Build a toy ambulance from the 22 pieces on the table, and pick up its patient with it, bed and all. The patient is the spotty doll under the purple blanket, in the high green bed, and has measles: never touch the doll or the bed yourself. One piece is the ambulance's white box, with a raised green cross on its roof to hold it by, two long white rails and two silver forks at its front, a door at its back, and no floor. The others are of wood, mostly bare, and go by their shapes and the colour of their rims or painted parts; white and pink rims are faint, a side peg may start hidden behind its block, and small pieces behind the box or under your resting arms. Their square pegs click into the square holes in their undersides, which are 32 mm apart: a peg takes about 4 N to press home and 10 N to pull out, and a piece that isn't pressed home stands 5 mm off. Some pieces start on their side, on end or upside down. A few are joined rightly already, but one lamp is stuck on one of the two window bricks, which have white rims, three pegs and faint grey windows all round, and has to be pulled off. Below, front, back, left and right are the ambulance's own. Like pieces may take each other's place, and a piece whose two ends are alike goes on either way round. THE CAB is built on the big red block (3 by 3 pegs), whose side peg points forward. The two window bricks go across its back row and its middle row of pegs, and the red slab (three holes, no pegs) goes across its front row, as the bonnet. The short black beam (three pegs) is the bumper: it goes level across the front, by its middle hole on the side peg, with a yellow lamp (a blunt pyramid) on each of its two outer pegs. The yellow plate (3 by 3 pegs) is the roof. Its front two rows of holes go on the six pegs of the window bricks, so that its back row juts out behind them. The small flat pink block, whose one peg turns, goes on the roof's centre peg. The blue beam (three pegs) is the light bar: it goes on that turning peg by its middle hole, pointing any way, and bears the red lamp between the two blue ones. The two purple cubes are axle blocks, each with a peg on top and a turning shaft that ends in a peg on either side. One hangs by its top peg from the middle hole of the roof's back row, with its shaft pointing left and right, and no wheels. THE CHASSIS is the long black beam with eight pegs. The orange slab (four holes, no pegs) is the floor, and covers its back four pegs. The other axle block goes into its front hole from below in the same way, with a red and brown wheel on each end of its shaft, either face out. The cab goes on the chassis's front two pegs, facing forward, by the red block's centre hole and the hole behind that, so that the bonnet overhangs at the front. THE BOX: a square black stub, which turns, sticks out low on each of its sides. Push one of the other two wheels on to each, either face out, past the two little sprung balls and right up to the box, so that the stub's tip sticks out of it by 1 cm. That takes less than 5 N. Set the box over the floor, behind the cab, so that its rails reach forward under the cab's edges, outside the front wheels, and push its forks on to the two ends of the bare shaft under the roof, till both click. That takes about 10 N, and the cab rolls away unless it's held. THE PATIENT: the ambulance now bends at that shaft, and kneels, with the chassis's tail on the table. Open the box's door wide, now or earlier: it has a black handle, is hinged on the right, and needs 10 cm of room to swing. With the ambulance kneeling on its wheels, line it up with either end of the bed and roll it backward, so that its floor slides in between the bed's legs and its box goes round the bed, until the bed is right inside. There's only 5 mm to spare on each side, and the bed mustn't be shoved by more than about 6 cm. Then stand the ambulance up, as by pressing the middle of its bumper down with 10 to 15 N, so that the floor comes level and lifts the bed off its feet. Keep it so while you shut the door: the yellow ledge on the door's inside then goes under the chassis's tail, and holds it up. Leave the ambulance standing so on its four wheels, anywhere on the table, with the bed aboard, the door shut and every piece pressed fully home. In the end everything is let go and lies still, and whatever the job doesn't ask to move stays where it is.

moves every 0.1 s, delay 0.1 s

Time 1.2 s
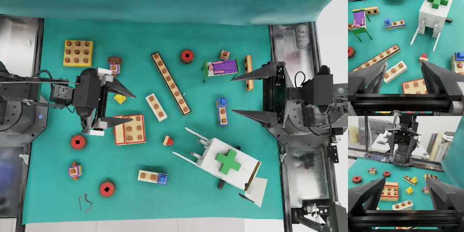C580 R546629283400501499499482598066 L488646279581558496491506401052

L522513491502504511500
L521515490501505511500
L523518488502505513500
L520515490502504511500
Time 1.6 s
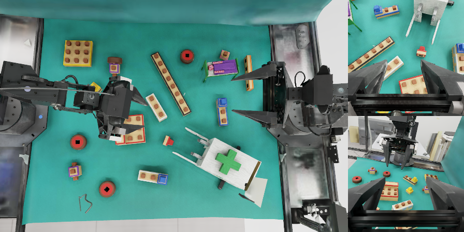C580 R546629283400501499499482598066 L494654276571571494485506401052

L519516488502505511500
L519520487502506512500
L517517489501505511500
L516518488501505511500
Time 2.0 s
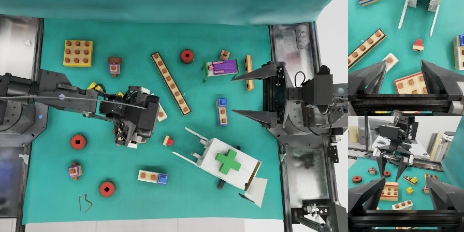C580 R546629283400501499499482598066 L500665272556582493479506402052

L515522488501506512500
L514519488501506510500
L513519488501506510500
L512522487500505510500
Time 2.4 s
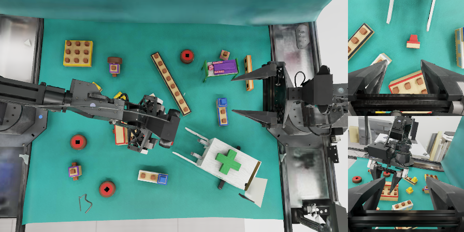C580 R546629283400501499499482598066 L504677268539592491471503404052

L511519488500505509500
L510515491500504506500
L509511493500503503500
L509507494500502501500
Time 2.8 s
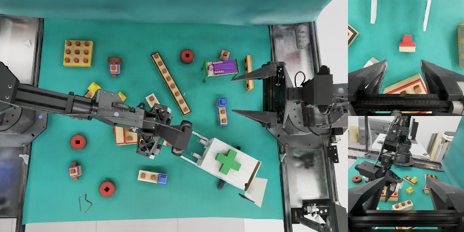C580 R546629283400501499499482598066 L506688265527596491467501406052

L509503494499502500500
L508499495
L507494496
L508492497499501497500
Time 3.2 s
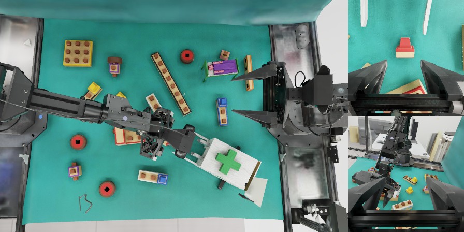C580 R546629283400501499499482598066 L507693264524597491466500406052

L508493496499501497500
L508491497499501496500
L505491498500501497500
L503491500
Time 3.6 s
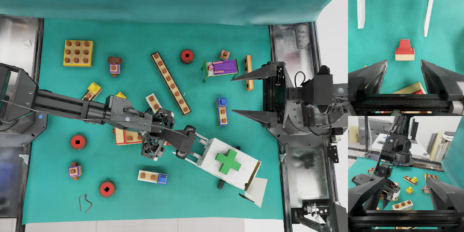C580 R546629283400501499499482598066 L507695264524597491465499406052

L500492500500500499500
L500492500
L500492500
L501491499
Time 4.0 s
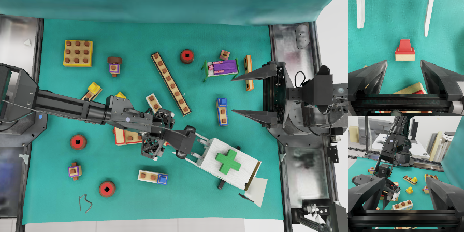C580 R546629283400501499499482598066 L507696264523597491465500406052

L501490499
L502490499
L502490499
L502490499
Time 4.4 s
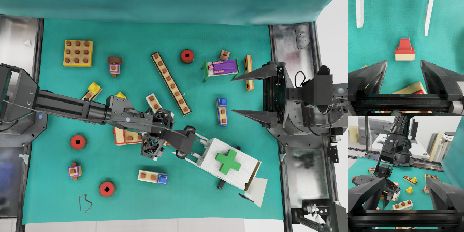C580 R546629283400501499499482598066 L507696264523597491465500406052

L502491499
L501494499
L501496499
L501498500
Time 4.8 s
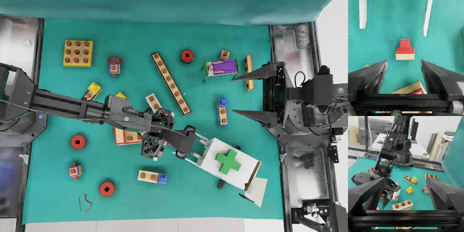C580 R546629283400501499499482598066 L507694264524597491465500406052

hold
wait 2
L502508498499500499500
L503517496
L506519496499500498500
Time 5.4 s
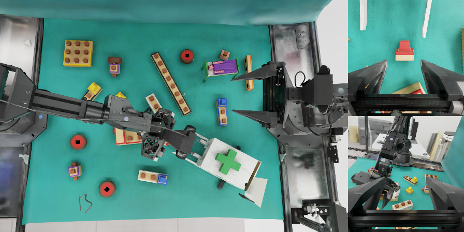C580 R546629283400501499499482598066 L509693263527596490466500406052

L507522496
L505523496
L504522498
L504517498
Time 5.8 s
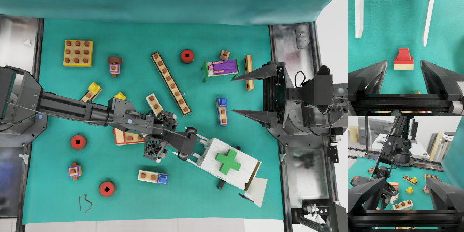C580 R546629283400501499499482598066 L510698262527596490466500406052

L503514499
L499513501
L495515502500500502500
L495513502
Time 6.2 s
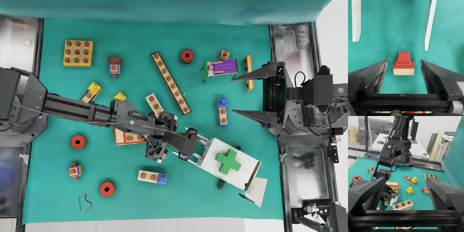C580 R546629283400501499499482598066 L511700262528595489466500406052

L495512502501500503500
L495512502501500503500
L496511502
R497500497494499501500 L496512502
R495500495489499501500 L495512502
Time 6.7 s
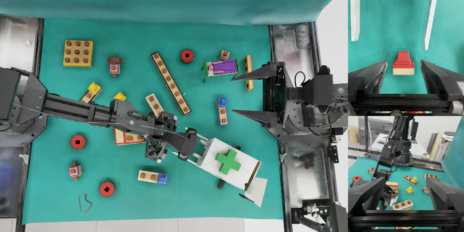C580 R546629283400501500499482598066 L510701262527596490466500406052

R491495492483498503500 L497509502500500502460
R489488489480497505500 L498506501500500501460
R488490489479498505486 L498503502500500501462
R488492491479499504486 L500502501500500500471
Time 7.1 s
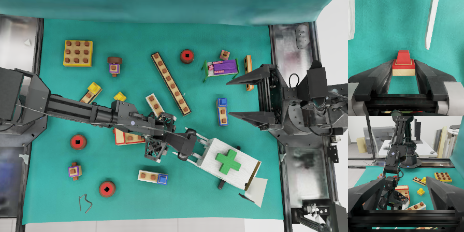C580 R543628281400498498498506600060 L510703262526596490465499406030

R489495492478500503492 L500501501500500500471
R490497494478500503500 L499502500500500501471
R490497495478501503500
R490498496479502503500 L499502501
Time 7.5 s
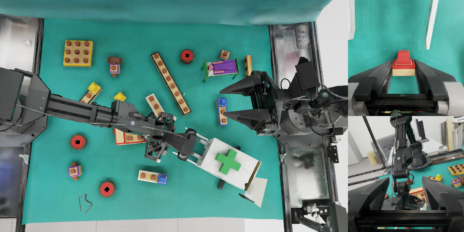C580 R540630279400497500499529596053 L510703262526596490465499406030

R492495496481503503500 L502488500500500499490
R494493497483503504500 L507472499501500497490
R495491498486503504500 L509464498501501496490
R495492499485503504500 L516452504505501493490
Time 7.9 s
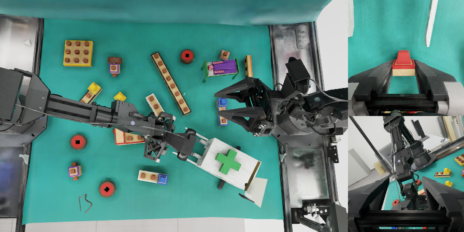C580 R537631279400496506503552585053 L509701263524597491465500406030

R494492499483504504500 L519445508509502492490
R496492498488503504500 L516454505508502493490
R497493498488503503500 L517454507510501492490
R497494499487504503500 L519451510513501491490
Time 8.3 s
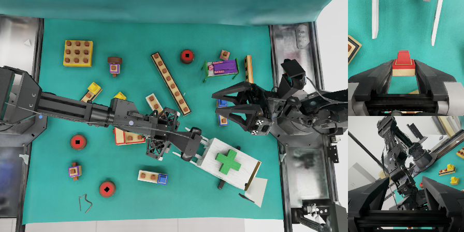C580 R536631280401496512506566575053 L512691267527596501464511407030

R497494499488504503500 L518451510513501491490
R498506499490504500500 L518447511513500490490
R498519501491505497500 L518446513514498490490
R499523500493504496500 L517446513513498490490
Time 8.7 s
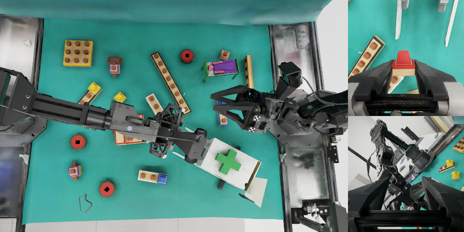C580 R535635281402500519512576563053 L516680272532593517465528410030

R493522501498502495500 L515444513512497489490
R487520502501501495500 L515441514512496488490
R484517503503500495500 L514442513512496488490
R486507502502500498500 L513441513512496487490
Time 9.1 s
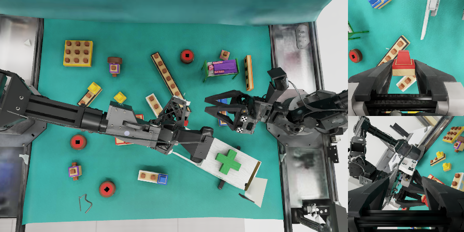C580 R532644282403508522521576561053 L520668277537587532471544415030

R488498500 L511440513512495487490
R491493499 L510439512511495487490
R494493499501498502500 L507443510509495487490
R497493499 L505448508507496488490
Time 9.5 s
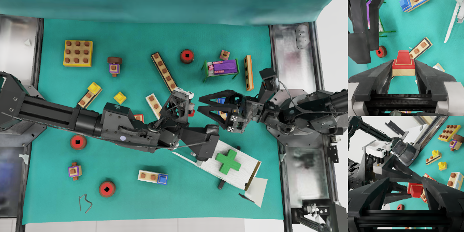C580 R529646283403510523522576562053 L522657282542579544479556420030

R499493498 L504452507506496489490
R499494498 L504457506505496490490
R500495498 L503462504504497490490
R500495498 L502472501503499493490
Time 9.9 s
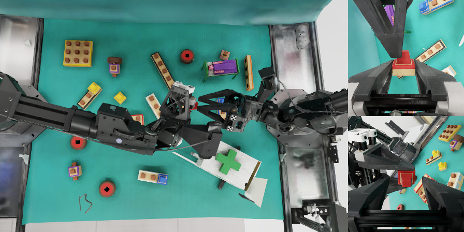C580 R529646283403510522522576562053 L523649285545573552487563424030

R499494498 L501479500501499495490
R500494498 L500484499500499496490
R500495498 L501487500500500496490
R500495499 L501489499501500497490
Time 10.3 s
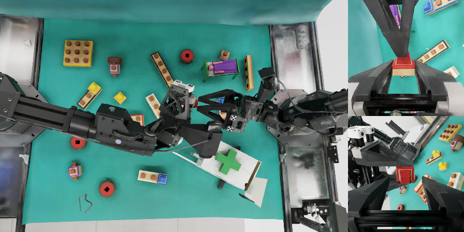C580 R529646283403509522521576562053 L523648285545572553487564424030

R500496499 L501493500
R500496499 L500491501
L500492499
L501491499
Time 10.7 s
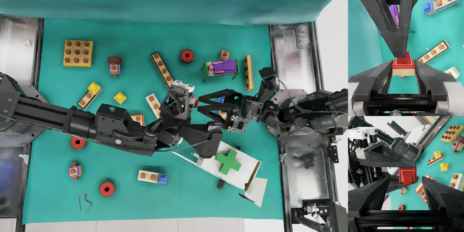C580 R529645283403508521520576562053 L523649285545572553487564424030

L501490499
L501491499
L500491500
L500492498
L500492499
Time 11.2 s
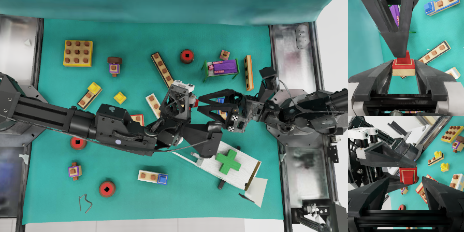C580 R529645283403508521520576562053 L524648286545571554488565425030

L500494499
L500494499
L500494500
L500496500
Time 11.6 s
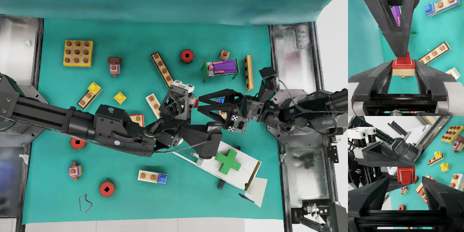C580 R529645283403508521520576562053 L524647285546571554489565425030

hold
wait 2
R498501496501499499500 L500497500
R495504493501498498500
R492503496
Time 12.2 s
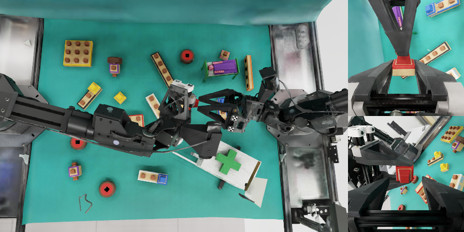C580 R529645282403509521520575563053 L523647285546570554489565425030

R489502499
R486501503
R484500505
R485501505
